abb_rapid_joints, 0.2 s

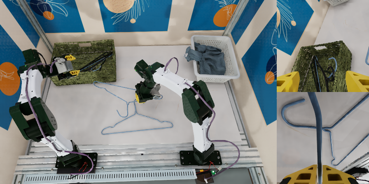R joints 38 116 94 -63 -23 110, 285 -8 104, -17 36 -92, -94 -33 5, 4. L joints 22 96 81 -45 66 93, 402 303 264, 53 -77 -35, -79 -29 -55, 53. Camera -167 -5 971, 50 0 -87, -2 -100 -1
T_ROB_R: MoveAbsJ [37.7,115.9,93.9,-62.6,-23.0,109.6], vmax, fine, tool0;
T_ROB_R: g_MoveTo 3.8;
T_ROB_L: MoveAbsJ [21.6,96.2,81.5,-45.1,65.8,93.4], vmax, fine, tool0;
T_ROB_L: g_MoveTo 53.3;

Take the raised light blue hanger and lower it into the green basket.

T_ROB_R: MoveAbsJ [35.7,115.0,98.2,-69.4,-31.2,106.9], vmax, fine, tool0;
T_ROB_R: g_MoveTo 0.0;
T_ROB_L: MoveAbsJ [20.5,88.0,70.8,-45.6,66.0,100.9], vmax, fine, tool0;
T_ROB_L: g_MoveTo 54.0;
